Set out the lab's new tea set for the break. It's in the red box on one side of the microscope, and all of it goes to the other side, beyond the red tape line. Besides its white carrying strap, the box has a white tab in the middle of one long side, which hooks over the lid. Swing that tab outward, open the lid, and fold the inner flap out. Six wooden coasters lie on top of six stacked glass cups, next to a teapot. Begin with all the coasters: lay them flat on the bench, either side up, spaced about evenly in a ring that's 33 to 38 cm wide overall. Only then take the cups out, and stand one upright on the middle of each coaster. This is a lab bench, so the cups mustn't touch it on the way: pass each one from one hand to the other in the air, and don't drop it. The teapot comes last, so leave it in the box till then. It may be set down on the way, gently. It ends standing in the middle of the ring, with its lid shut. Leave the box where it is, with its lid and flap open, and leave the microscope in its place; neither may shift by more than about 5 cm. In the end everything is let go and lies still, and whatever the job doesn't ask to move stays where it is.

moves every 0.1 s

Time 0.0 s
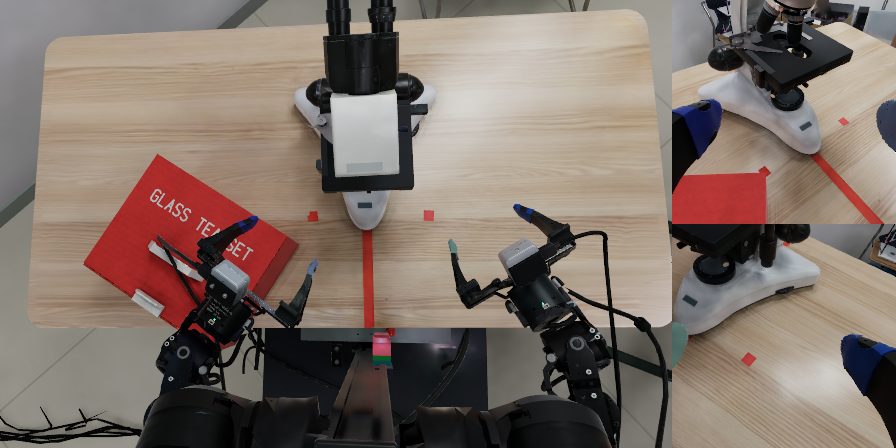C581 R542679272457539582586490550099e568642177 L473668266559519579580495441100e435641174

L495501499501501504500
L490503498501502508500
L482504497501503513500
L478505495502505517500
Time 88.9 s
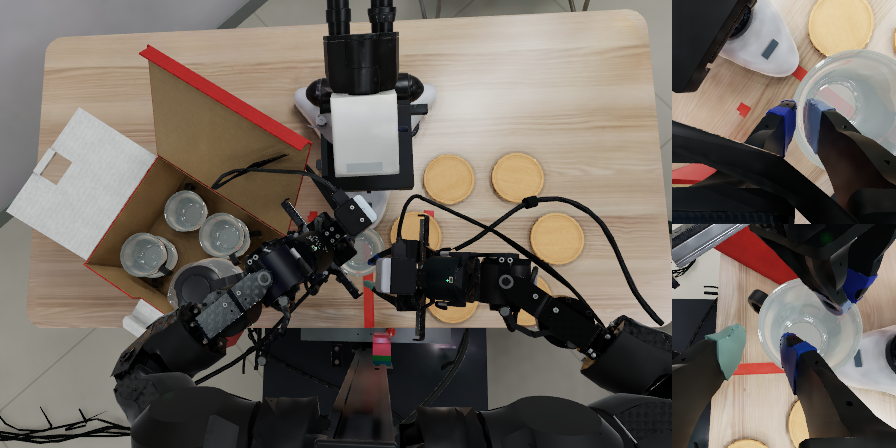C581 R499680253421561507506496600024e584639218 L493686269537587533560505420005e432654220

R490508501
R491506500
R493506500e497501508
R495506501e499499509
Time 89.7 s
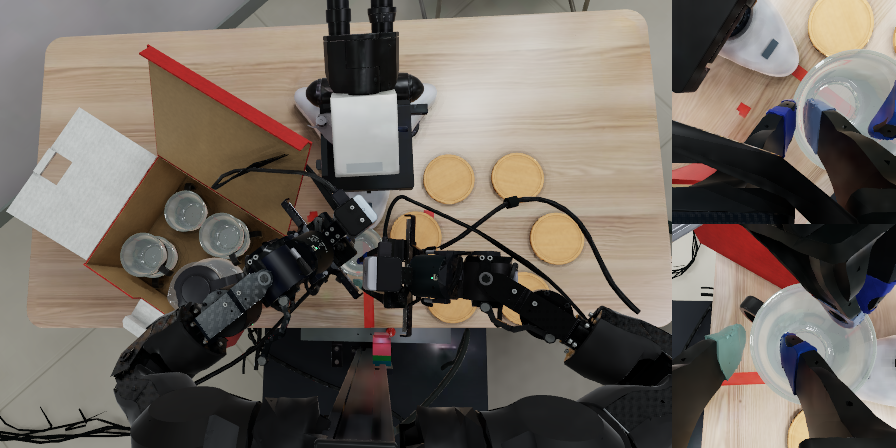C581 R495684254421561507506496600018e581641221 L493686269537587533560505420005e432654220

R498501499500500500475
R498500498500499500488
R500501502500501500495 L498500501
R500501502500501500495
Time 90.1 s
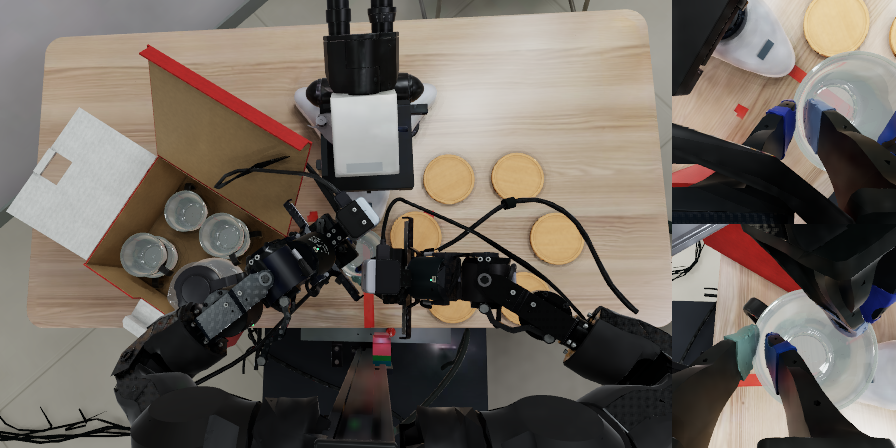C581 R495684253420560505504497600005e581641221 L494686269537587532559505419006e432654220

R500501502500501500495
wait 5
L500500500500499499514
L500500500500499499514
R500500498 L501501499500501500510
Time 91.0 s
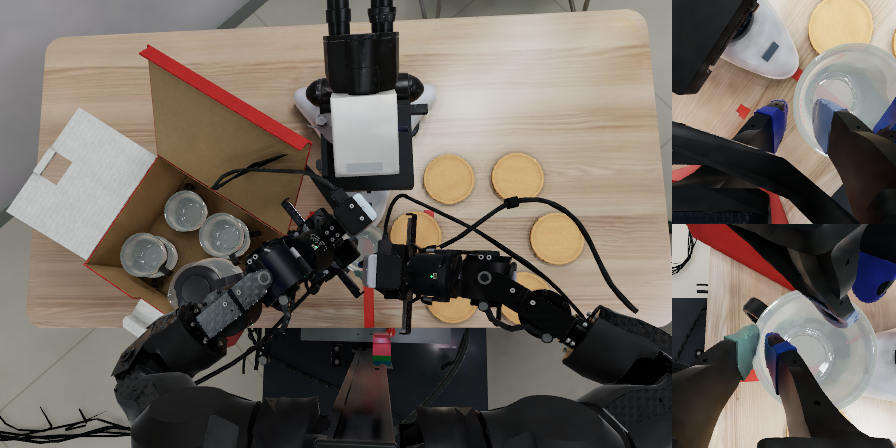C581 R496686255422562508507496600005e581642221 L493685270537586534561505421018e432654220

R497496495500497501495 L501501498
R497496496 L500501498
R498497497
R499499498
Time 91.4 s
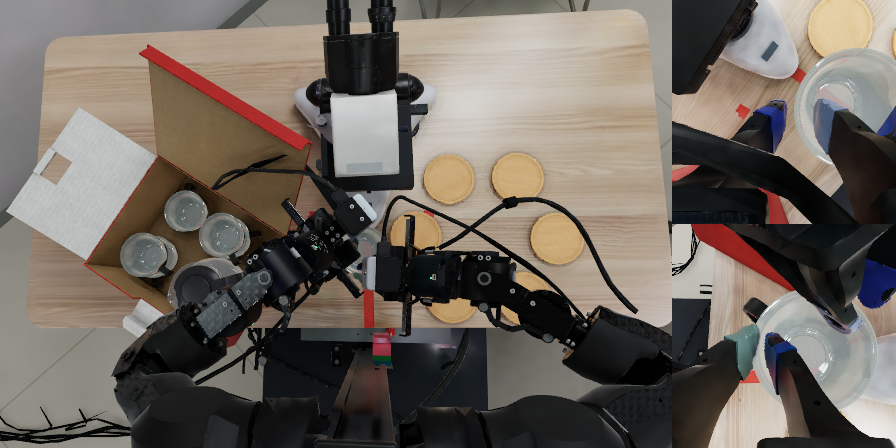C581 R495685254421561507506496600005e581642221 L493685269537586534561504421018e432654220

R499499498 L497492496
L493484493
R505503501499502500495 L487482495
R511508504499504500495 L484485498500498499500
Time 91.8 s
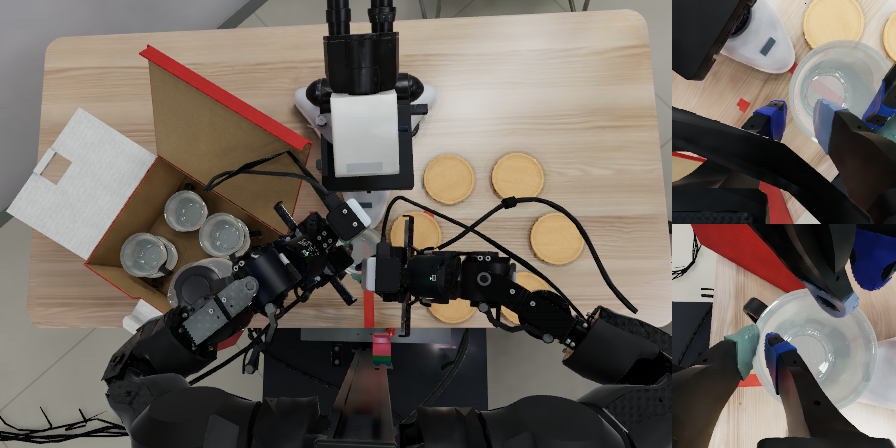C581 R495684254420560507506497600005e581641221 L491680267539586533560504420018e429652219

R519512508499506500495 L475491502498494497500e475479494
R527516512499508498495e510488496 L468495505496491495500e470474489
R530516514499509498495e510487497 L461501508495487495500
R531517513499509498495 L462505507494486494500
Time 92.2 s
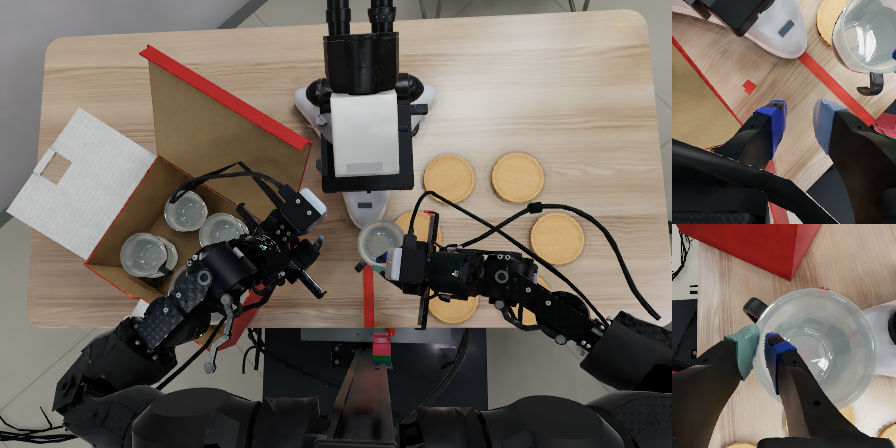C581 R504689258421559514516498599005e584638219 L479678268542584533570493429018e419644214

R522513510500507498495 L472507504495491497500
R523513511499507498495 L472509503495491497500
R526512514499509499495 L469510502493488494500
R525512513499508498495 L470510503494489498500
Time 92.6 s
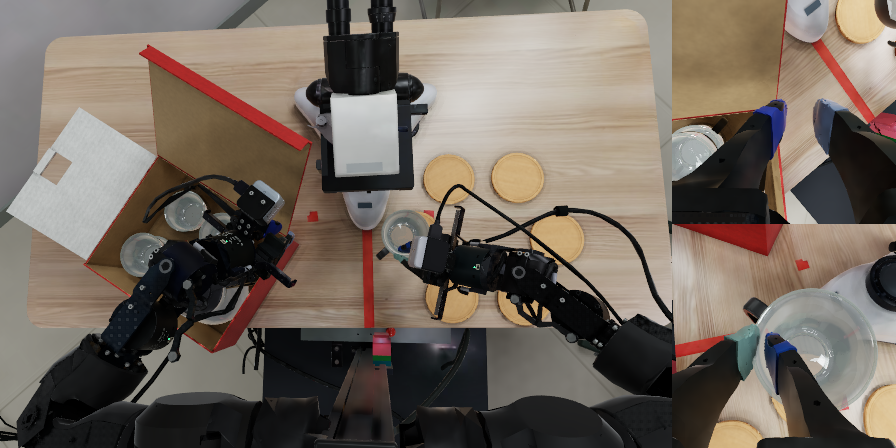C581 R512694262423561521525498597005e586636218 L468682269544584532578482440018e415637208

R522510513499507499495 L471510502494490499509
R522510516499508500495 L468511501493489498509
R523511516499508498495 L466511502494489500506
R522510515499507498495 L467511501495490501500
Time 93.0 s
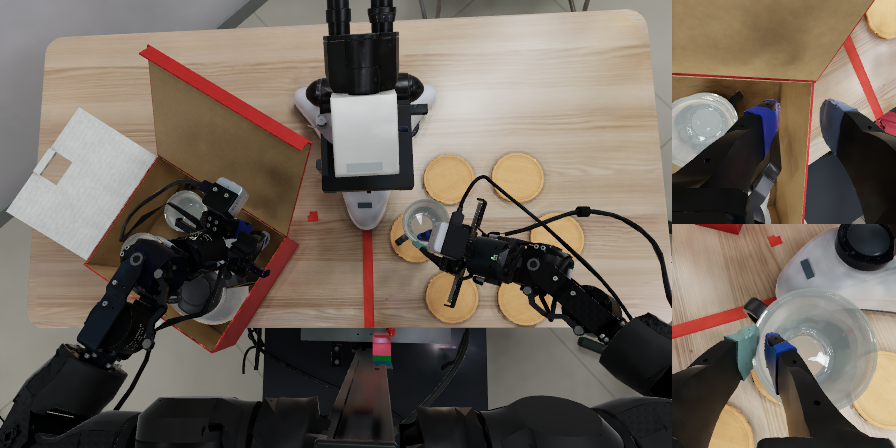C581 R520697268426561527533499594005e586635218 L458685269542585531585475453027e412632205

R522509516500507499495 L464512499494490503500
R523510517500508499495 L461513499494489504500e500498492
R521510518499508500495 L462511498496489505500e501501490
R520510518499508500495 L463511497497489506500
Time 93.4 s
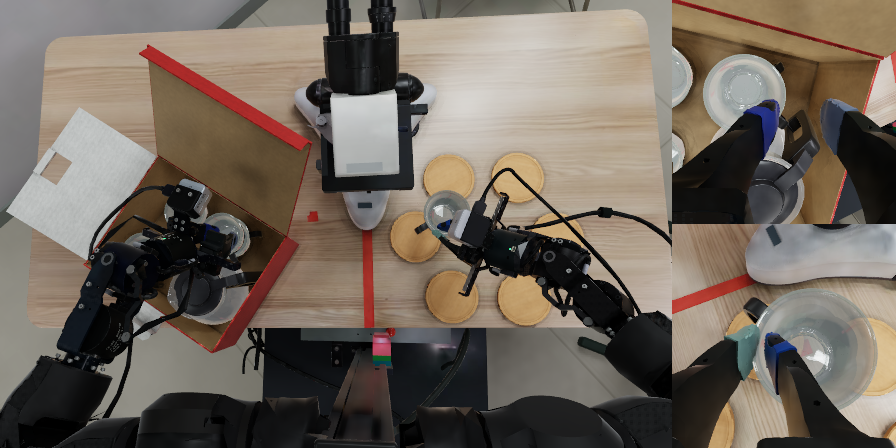C581 R528701273429563533542500591005e586636218 L443690268533590530592478467027e412630202

R519509520500508500495 L463512495497490507500
R518509520500507500495 L462512495499489509500
R518509520500507500495 L460511495501489510500
R517508520500507500495 L462510494501490509500e503501487
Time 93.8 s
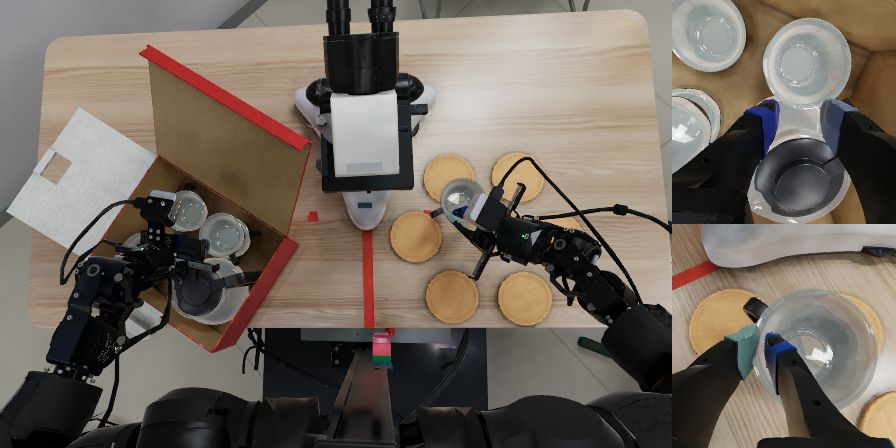C581 R535705279433563538550501587005e584638220 L429694266518592533597488480027e412628198

R514507517500506500495e497501510 L464509494501491508500e504504488
R511505514500505500495e498500510 L472508495502491505500
R509505510500504499495 L477508495501493504500
R507504508500503500495 L480506497501494503500
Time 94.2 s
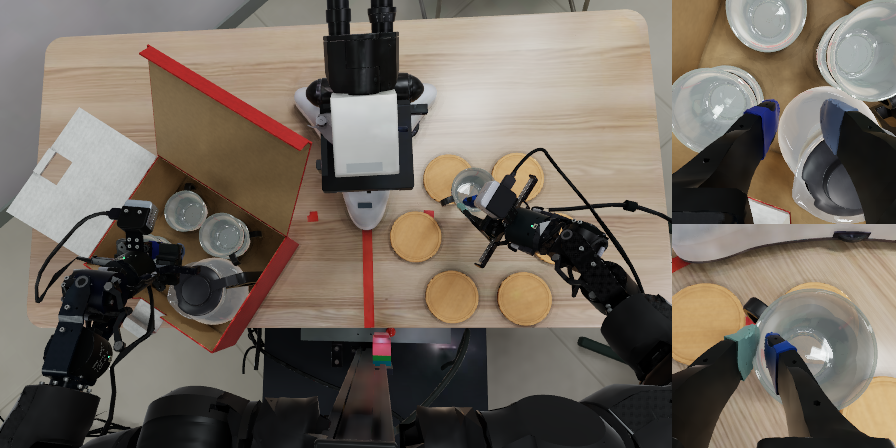C581 R539707284435563542555501583005e583638222 L418697264508593536599496489027e413629195

R505503507 L483505498501495502500
R504502505500502500495 L489503498500496502500
R504503504 L491503498500497501500
R503503504 L492503499500497501500
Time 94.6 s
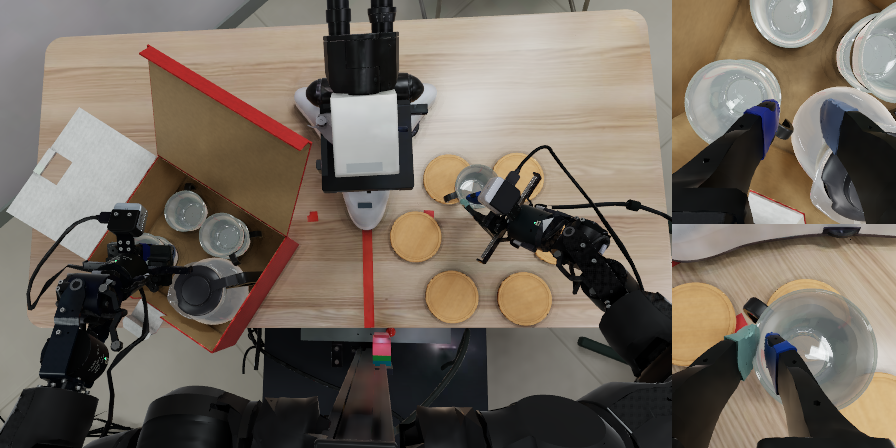C581 R541708286436563544557501582005e583639223 L414698264504593537600498493027e413629194

R504503505500502500495 L490503499500496501500
R503502505 L491503499501497501500
R504502505e500497507 L491503499501497501500
R503502505501502500495e500496507 L491502499500497501500
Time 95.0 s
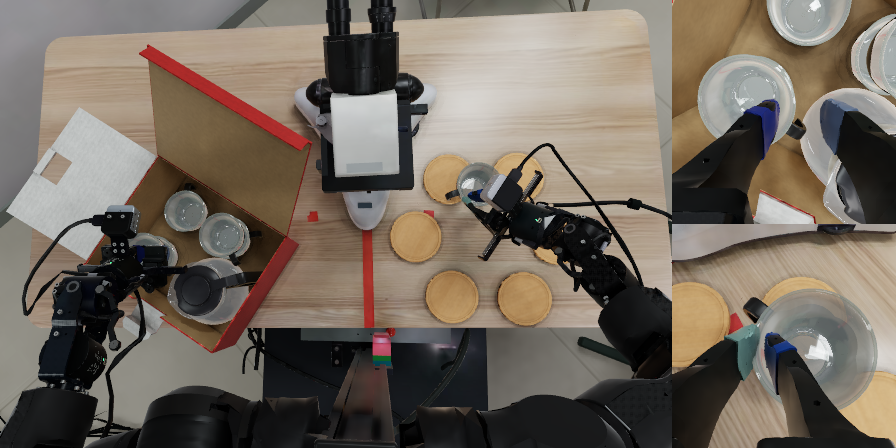C581 R541709287436563544558502582005e582639225 L411699263502593537600499497027e413629194

R504502504 L494501499
R503501502 L497501500
R503500502
R502499502
R502499502
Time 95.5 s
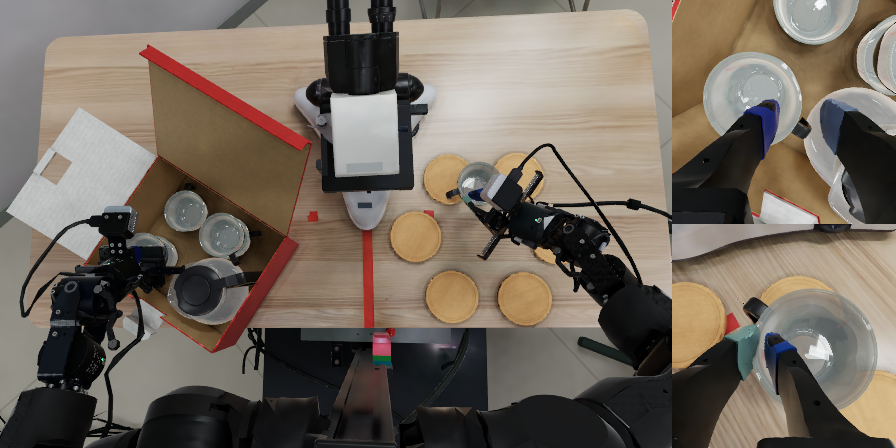C581 R542709288436563545559501581005e582639225 L411699263501593537600500498027e414629194

R501500502
hold
hold
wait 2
R492503506 L500506501
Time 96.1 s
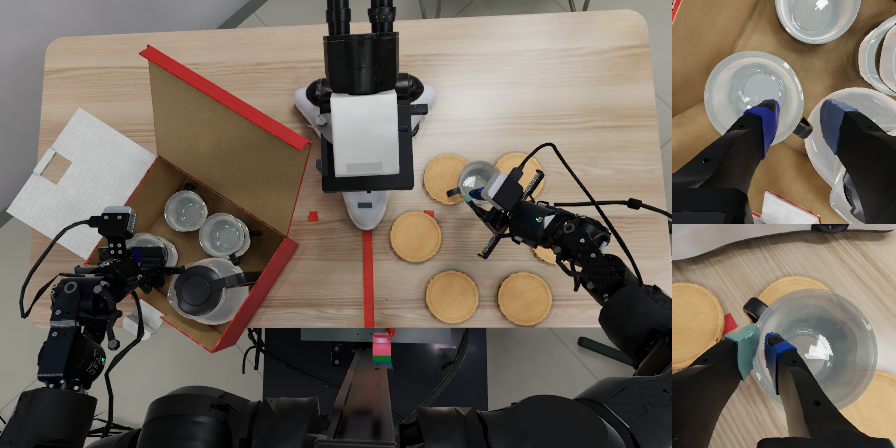C581 R542709288437563546559501581005e581639226 L410700263501593538600500498027e414630194

R485506512 L499513500
R476510516 L500517499
R474514517 L500517499
R483515511 L501513500
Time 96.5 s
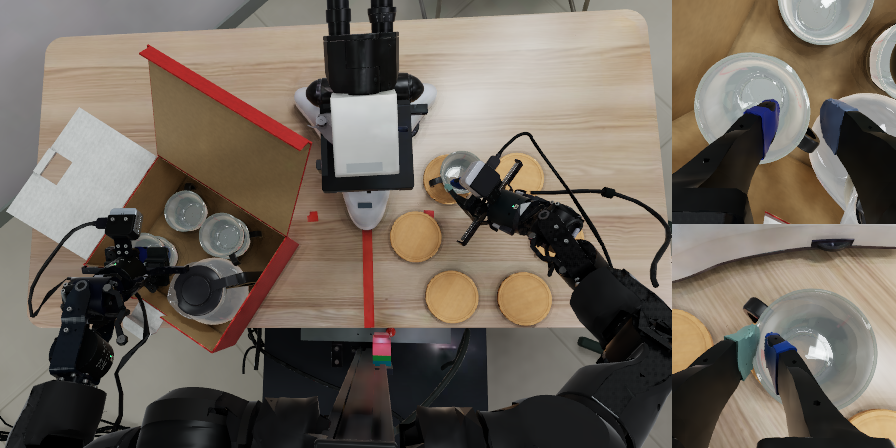C581 R534713294437562546560501580005e576644230 L410705263500593538600500499027e415633195

R491514506 L501511499
R498509502499499499514 L500506500500501499473
R499504500499499499513 L500503499499501499473
R499502497499499499510 L500500500500500500486
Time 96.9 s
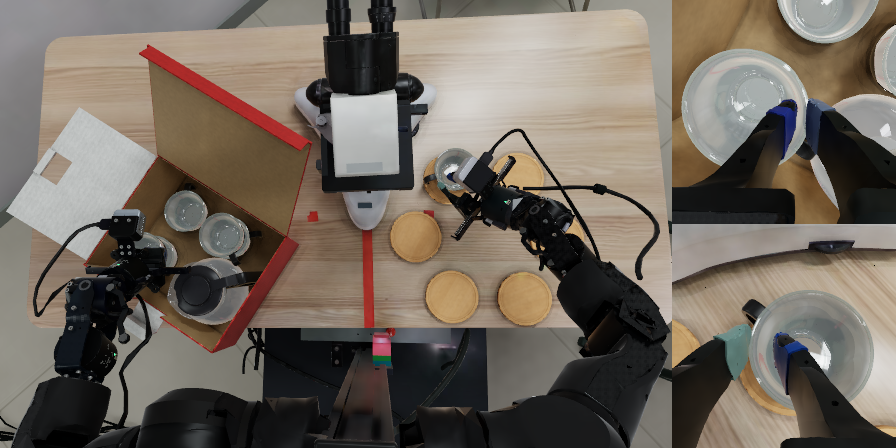C581 R533716296437562547560501580016e572645233 L410708263501593538600499498005e415634196

R499503496
R499502497
R499502497
R500502497
R499497496500499500507 L502492501499503500496
R498491496501498500507 L503484501497505500496
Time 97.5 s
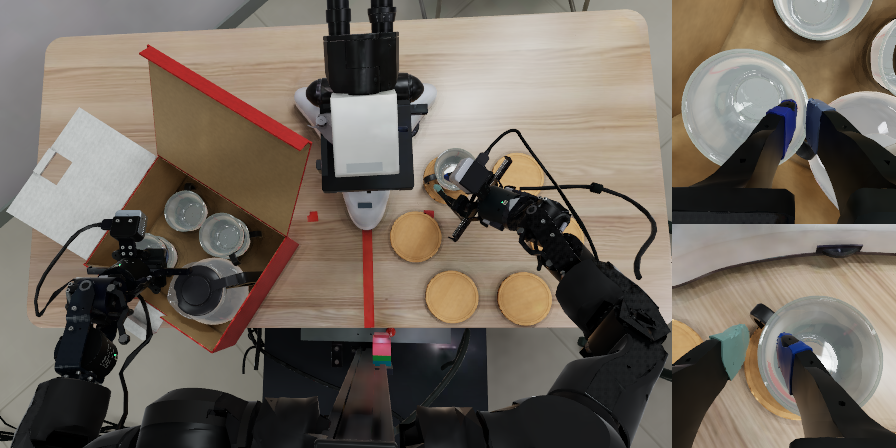C581 R531715295436562545558501581021e573645232 L411707262503593536600499497005e415633196

R499488495501498501500 L506475502495510499496
R502488495500498500500 L508469505494514499496
R498487493500497501500 L512468505492516498496
R496483492502497501500 L515470504491517497496
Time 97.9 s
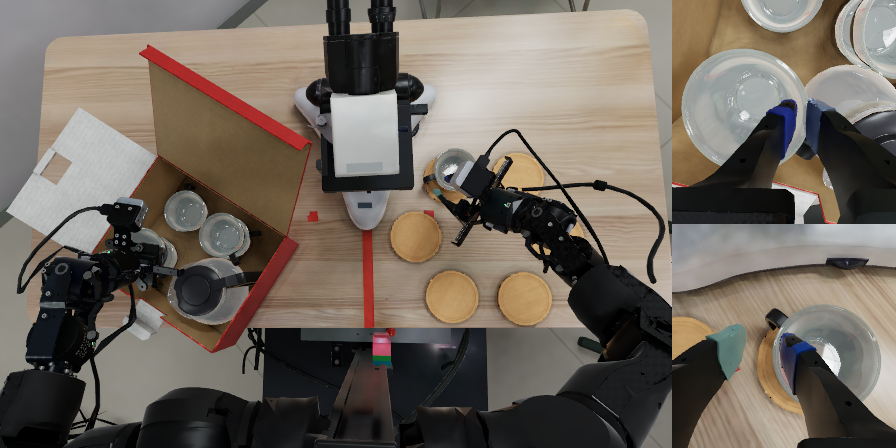C581 R531710292434562543554500584023e577642230 L415696262512597523597493479005e411626200

R495482489502496501500 L518473504492517497496
R494481488502495501500 L520475503492517497496
R493481488502495502500 L525481499492518497496e500503513
R492481487502495502500 L526483499494519497496e502509512
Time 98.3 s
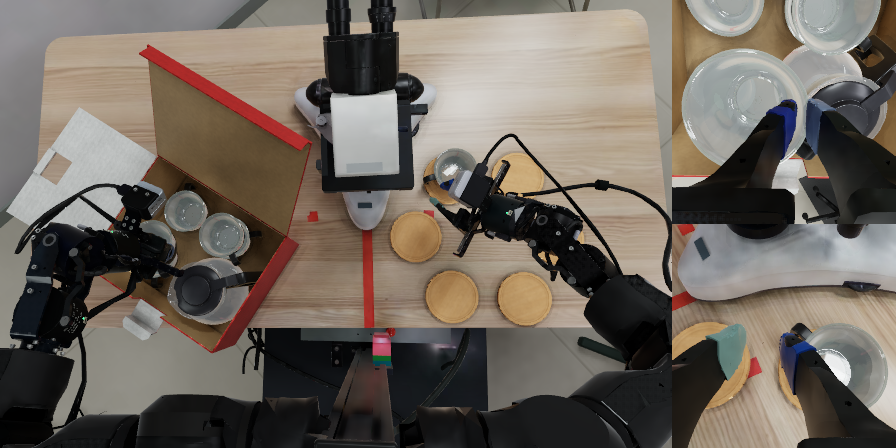C581 R528703287430560539548498588023e581639227 L423688262519598507589485457005e409624206

R491482485501495501500 L533487498496519496496
R489481485502494501500 L537489496497519496496
R488481486502493501500 L539492494499519496496
R489482486502494501500 L538493494501519498496
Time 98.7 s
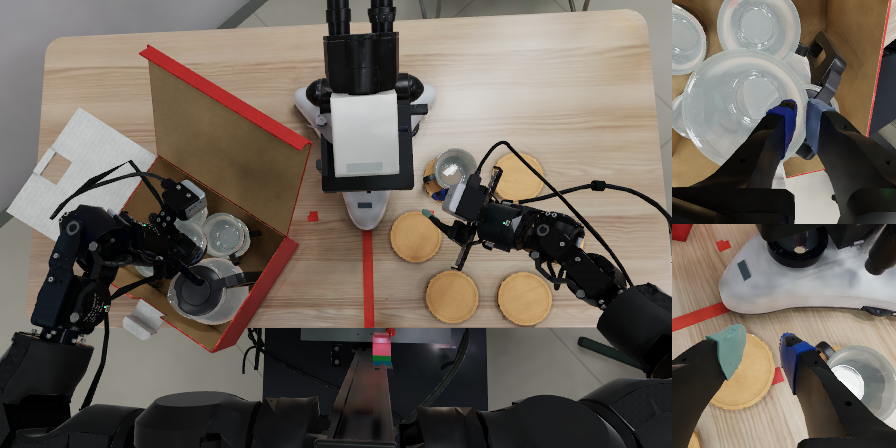C581 R523696281426558534540497592023e585635225 L437684261524597498575480437005e410627209

R493488491502496501500 L525496496501513499496e499496507
R492489491502495501500 L525496496504513499496e498493506
R489486489502494501500 L527495493506516502496
R485482487502493501500 L535494492508519501496
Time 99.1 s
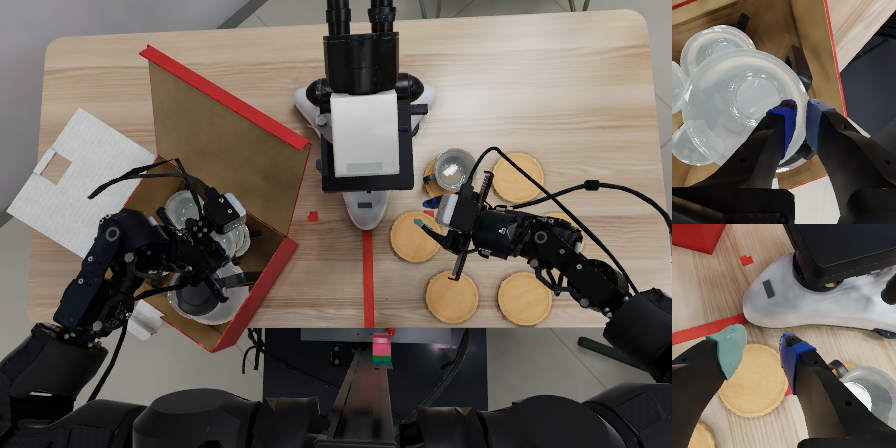C581 R519691277423557529533496594023e586633224 L448683259524597498559484421005e410628212

R484482487503493501500 L535495492508519501496
R484483489503493501500 L533497491507518501496e502504509
R483483490502492501500 L532497492508518500496e502503511
R483483492503492501500 L530497492507519500496
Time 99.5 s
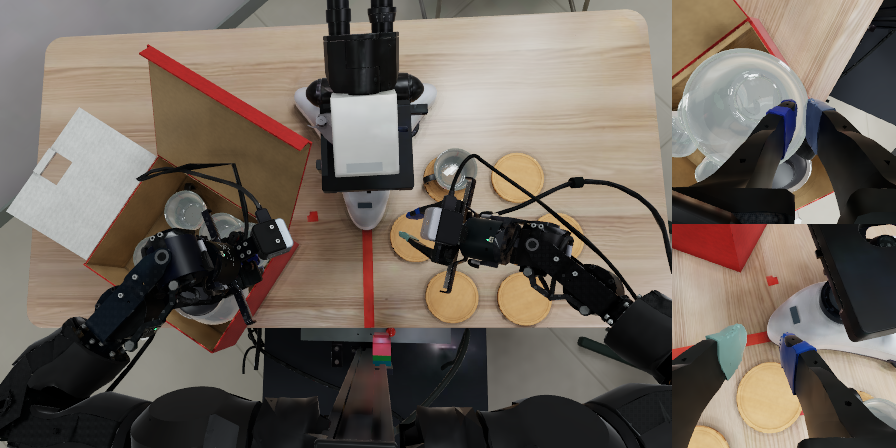C581 R513686272420555522523494597023e587632224 L460682255522598502538494408005e412631215

R482483492503492501500 L529498492506519499496
R482485493503492501500 L530500492506520498496
R483487494503493501500 L529502492505520498496e507508515
R483490495502493501500 L531504494504520497496e508508518
